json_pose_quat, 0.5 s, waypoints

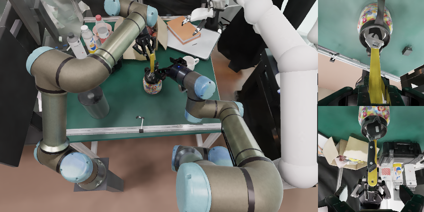R 445 -79 325, 77 47 -44, -53 85 -3, 88. L 537 -20 273, -60 -33 -73, 53 -85 -4, 24. Camera -159 -33 1054, 46 -2 -89, -5 -100 0
{"right": {"position": [0.445, -0.079, 0.325], "rotation": [0.512, -0.241, 0.813, 0.135], "gripper": 0.088}, "left": {"position": [0.537, -0.020, 0.273], "rotation": [0.082, 0.892, 0.262, -0.358], "gripper": 0.024}}

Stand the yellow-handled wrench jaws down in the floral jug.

{"right": {"position": [0.445, -0.079, 0.326], "gripper": 0.087}, "left": {"position": [0.538, -0.020, 0.203], "rotation": [0.083, 0.892, 0.263, -0.359], "gripper": 0.000}}
